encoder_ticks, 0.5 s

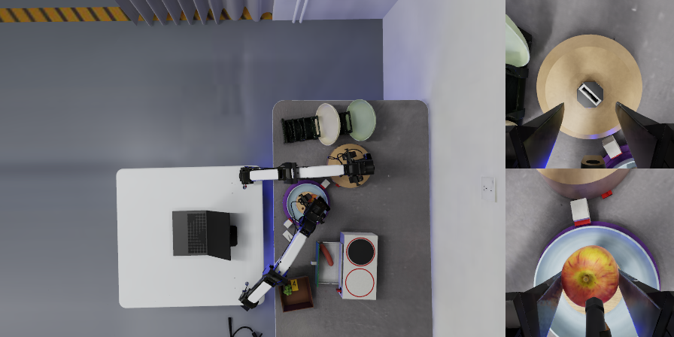R joints 58 138 132 -60 1 21, 317 167 97, 23 33 -91, 59 -79 -14, 63. L joints 4 130 133 -78 -3 -13, 493 332 142, 23 7 -97, 27 -96 0, 63. Camera 63 333 2005, -1 0 -100, 100 -2 -1
2705,3617,3554,1364,2057,2287,63,2090,3525,3558,1164,2012,1905,63

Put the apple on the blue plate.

2708,3631,3546,1377,2057,2286,23,2090,3525,3558,1164,2012,1905,64
